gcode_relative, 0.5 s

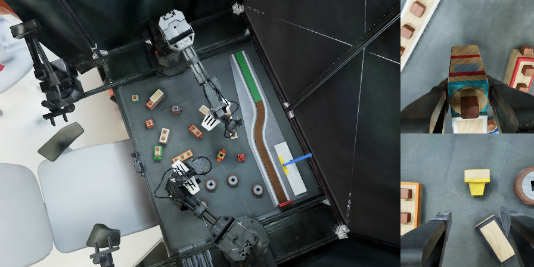R -92 -115 69, 47 12 -87, 23 -97 -1, 47. L 73 77 88, 0 1 -100, -86 -50 0, 31. Camera -107 -197 1349, 8 18 -98, 93 -37 1

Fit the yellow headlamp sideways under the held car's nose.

T1 G91 G1 X0.0 Y0.0 Z-0.5 A0.0 B0.0 C0.0 S46.9
T2 G91 G1 X0.0 Y0.0 Z0.0 A0.0 B0.0 C0.0 S0.0
